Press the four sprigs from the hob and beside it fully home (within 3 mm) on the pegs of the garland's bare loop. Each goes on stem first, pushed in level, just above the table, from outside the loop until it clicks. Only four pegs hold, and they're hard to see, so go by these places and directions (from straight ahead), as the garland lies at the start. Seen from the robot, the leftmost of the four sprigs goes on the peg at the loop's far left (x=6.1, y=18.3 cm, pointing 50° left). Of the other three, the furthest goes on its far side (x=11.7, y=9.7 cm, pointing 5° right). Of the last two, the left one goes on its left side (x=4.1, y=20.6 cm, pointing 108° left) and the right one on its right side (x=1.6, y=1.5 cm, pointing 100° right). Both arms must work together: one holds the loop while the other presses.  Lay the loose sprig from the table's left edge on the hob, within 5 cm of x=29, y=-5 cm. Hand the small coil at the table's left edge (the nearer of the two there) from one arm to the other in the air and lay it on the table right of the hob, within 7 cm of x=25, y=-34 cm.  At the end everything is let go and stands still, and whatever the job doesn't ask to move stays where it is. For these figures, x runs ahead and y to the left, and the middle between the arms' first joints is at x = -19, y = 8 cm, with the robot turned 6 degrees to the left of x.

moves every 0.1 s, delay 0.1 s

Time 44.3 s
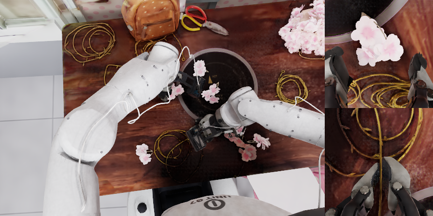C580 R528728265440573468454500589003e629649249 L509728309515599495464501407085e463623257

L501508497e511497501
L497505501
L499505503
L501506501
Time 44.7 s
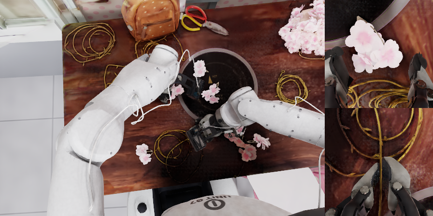C580 R528728265440573468454500589003e629649249 L510731308515599494464500407085e466623257

L501506497
L501504496
L501504497499500500460
L501503497499500500460e505499500
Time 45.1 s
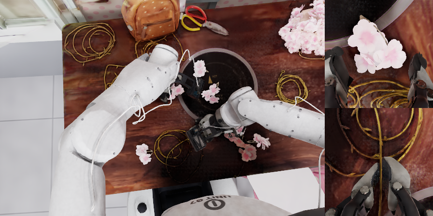C580 R528728265440573468454500589003e629649249 L510732309515599495464501407079e467624257

L501503496499500500460
L499501500500500501460
L499501500500500500460
L499500500500500500460
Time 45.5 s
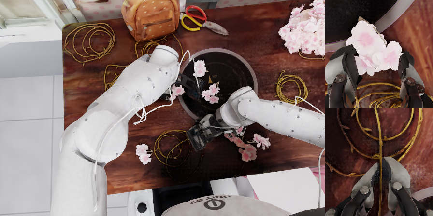C580 R528728265440573468454500589003e629649249 L510732308516599494464500407055e468623257

hold
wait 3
L500489500
L500478500
L497468497500503500490
